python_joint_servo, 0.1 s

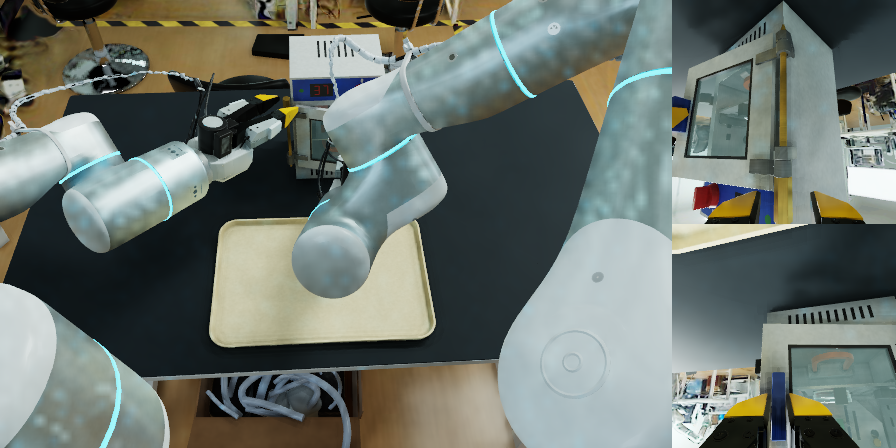R joints -135 33 5 118 -145 16 41, 814 -63 125, 84 -19 -51, 23 97 0, 10. L joints 75 55 31 79 146 109 48, 855 86 207, 73 -65 -21, 67 75 0, 35. Camera 76 26 857, 62 -3 -79, -4 -100 1
right.servo_j([-2.364, 0.580, 0.087, 2.054, -2.529, 0.275, 0.724])
right.gripper.move(0.010)
left.servo_j([1.303, 0.963, 0.548, 1.385, 2.544, 1.895, 0.834])
left.gripper.move(0.035)

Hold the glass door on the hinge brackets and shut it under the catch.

right.gripper.move(0.000)
left.servo_j([1.304, 0.963, 0.546, 1.388, 2.543, 1.896, 0.834])
left.gripper.move(0.036)
